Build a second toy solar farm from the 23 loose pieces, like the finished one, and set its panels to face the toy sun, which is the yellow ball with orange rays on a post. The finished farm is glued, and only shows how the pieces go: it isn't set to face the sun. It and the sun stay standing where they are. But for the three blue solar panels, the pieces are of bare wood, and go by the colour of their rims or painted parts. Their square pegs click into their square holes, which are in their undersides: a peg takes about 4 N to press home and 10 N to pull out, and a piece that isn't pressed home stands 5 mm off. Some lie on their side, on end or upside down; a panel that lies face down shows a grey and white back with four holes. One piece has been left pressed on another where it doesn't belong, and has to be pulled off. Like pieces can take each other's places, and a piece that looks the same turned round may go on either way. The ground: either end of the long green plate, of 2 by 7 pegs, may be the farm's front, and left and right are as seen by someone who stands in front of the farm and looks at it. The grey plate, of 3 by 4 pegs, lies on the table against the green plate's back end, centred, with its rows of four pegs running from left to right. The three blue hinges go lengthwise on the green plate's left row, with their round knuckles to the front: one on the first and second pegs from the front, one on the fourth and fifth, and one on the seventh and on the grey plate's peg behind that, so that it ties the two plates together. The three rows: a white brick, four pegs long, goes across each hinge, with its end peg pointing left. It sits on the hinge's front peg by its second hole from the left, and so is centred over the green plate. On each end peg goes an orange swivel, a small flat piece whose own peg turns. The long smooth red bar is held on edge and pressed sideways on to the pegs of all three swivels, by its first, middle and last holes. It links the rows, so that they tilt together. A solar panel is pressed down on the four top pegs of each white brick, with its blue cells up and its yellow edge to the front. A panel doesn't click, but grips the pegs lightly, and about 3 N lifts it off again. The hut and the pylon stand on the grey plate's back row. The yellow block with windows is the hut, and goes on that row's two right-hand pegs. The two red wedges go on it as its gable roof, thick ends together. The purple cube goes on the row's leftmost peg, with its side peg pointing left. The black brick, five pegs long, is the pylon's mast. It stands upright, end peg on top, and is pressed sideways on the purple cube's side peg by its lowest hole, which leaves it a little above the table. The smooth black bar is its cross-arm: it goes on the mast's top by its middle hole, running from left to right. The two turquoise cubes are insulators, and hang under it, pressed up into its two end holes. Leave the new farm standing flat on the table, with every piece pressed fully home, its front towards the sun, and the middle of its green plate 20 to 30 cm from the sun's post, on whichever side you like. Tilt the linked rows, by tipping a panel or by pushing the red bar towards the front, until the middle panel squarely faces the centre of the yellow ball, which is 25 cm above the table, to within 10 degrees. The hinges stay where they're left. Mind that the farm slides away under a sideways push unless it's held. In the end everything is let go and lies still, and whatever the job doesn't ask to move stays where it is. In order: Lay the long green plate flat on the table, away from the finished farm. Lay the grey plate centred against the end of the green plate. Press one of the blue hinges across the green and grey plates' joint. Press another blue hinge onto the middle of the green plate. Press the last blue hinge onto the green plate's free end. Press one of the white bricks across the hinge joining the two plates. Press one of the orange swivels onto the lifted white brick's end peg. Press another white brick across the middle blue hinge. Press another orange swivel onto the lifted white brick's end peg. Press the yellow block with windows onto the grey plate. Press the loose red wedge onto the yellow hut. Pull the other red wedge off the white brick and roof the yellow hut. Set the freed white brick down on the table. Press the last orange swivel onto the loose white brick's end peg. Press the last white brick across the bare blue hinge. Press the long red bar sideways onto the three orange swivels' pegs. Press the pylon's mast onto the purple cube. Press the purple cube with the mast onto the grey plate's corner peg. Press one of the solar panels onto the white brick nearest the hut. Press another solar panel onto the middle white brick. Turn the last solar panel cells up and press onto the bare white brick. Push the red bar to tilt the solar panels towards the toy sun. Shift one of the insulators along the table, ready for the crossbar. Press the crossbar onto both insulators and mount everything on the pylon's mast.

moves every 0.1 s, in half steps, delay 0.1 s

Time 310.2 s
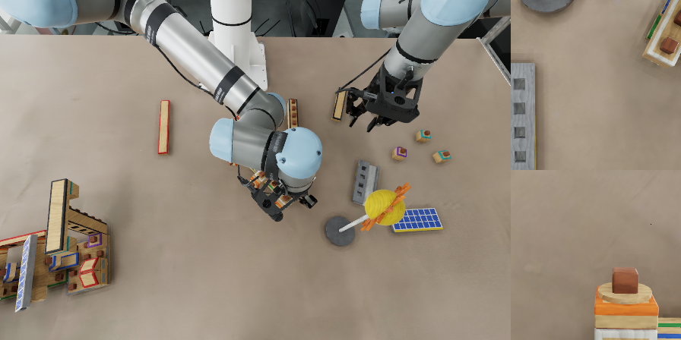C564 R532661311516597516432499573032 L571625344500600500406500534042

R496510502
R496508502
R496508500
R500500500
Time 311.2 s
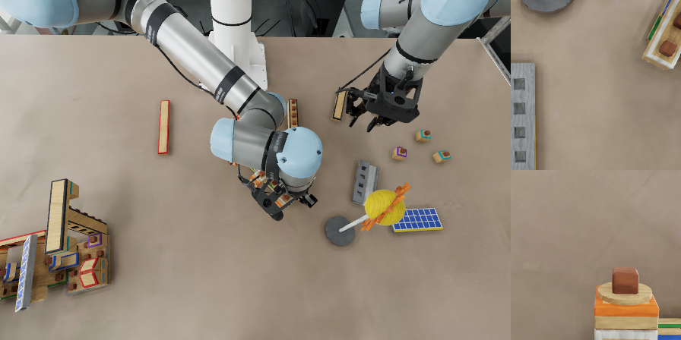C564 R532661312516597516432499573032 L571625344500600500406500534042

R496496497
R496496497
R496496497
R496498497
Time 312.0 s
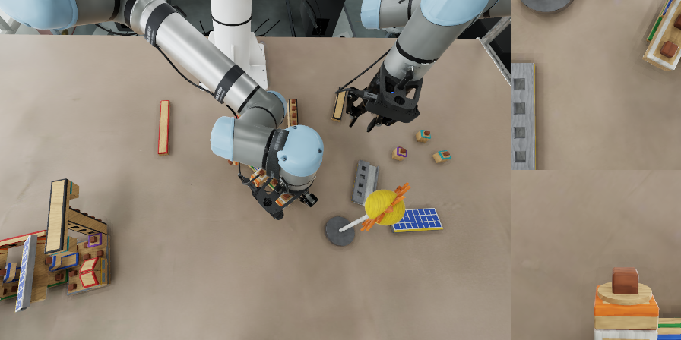C564 R532661312516597516432499573032 L571625344500600500406500534042

R496500495
R496500497
hold
hold
hold
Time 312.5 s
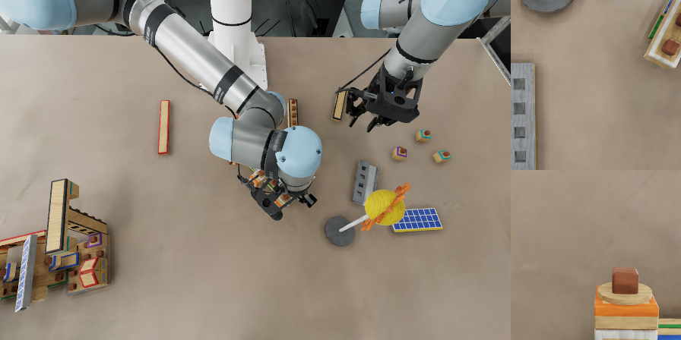C564 R531661312516597516432499573032 L571625344500600500406500534042

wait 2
R502502499
R502506499
R500506500
R503504501
R504500503500500500514
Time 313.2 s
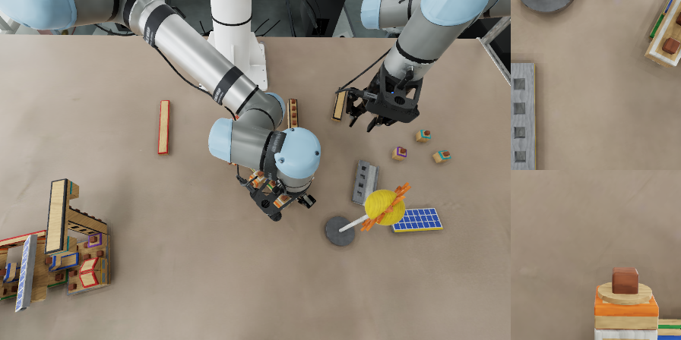C564 R531661311516597516432499573032 L571625344500600500406500534042

R504500503500500500511
R504498503500500500511
R505498502500500500511
R502476499500500500511
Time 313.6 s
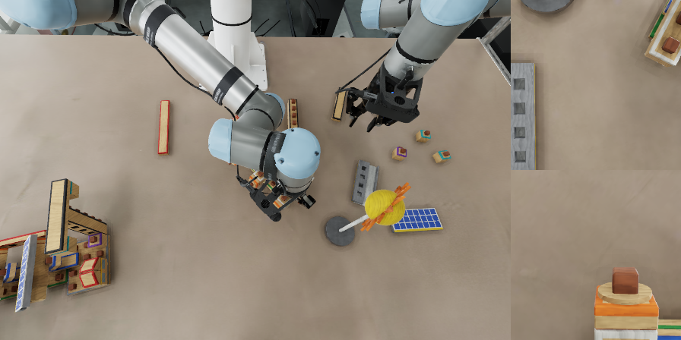C564 R531661311516598516432499573038 L571625344500600500406500534042

R496456495
R488436493
R476426487
R446424488498500501500 L479506503502498499507
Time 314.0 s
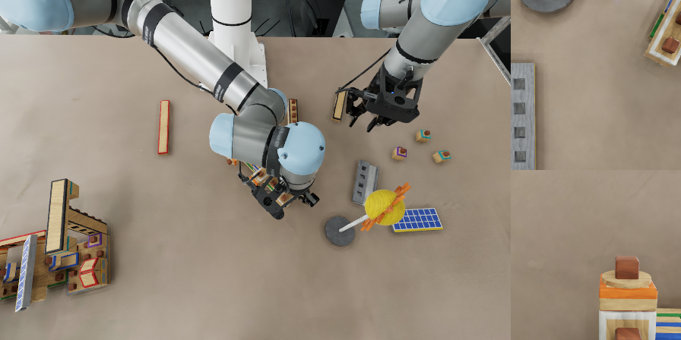C564 R532657311516597516432499573043 L571625344500600500406500534042

R419424492495500504500 L458512505502498499507
R373422499494500505500 L413522513504494498507
R334420501493500508500 L377532516504492498507
R303418505491500509500 L338540522506488499500
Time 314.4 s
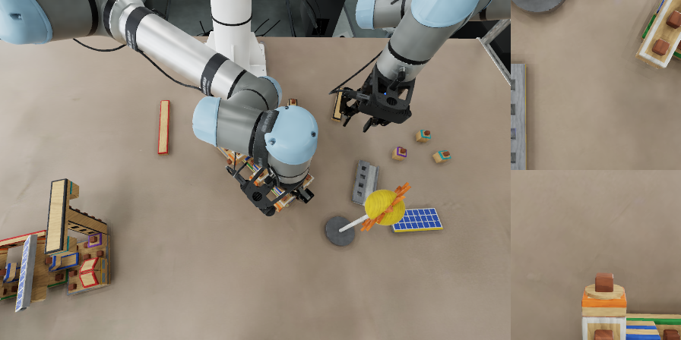C564 R524648310515598514432499573043 L566626344500600500405500533049

R282416508492500511500 L309546527508486498500
R273416511492500511500 L291550531509484500500
R266416512492500511500 L278552533511484499500
R263418513491500509500 L275552534511482499500
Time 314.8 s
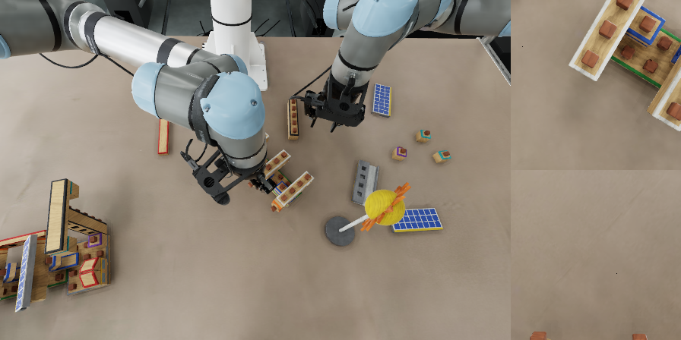C564 R500638311511599511432499573043 L545631347500600503404499527050

R263418513491500509500 L270552534511482499500
R263420513491500509500 L270552534510482498500
R263420513491500509500 L269552535510480498500
R263422513493500508500 L269552535510480498500
